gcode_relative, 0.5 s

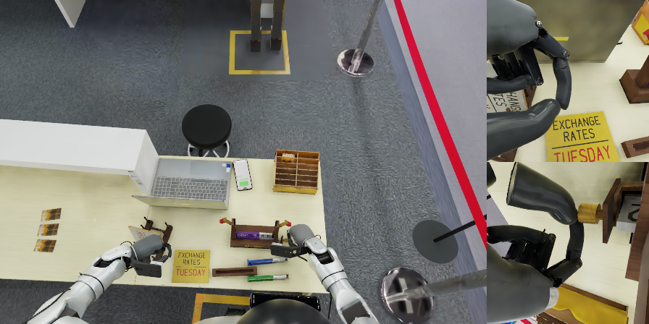R 427 -131 34, 3 25 -97, 100 1 4, 0, tips 62 102 93, 63 113 139, 46 91 76, 21 106 83, 1 113 79. L 293 325 207, -22 -58 -79, -91 42 -6, 0, tips 58 -117 75, 55 -127 120, 32 -104 59, 13 -114 66, -8 -116 61. Camera 71 36 1385, 47 3 -88, 6 -100 0

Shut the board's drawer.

T1 G91 G1 X-0.1 Y7.8 Z-0.4
T2 G91 G1 X-0.4 Y-0.1 Z-0.4
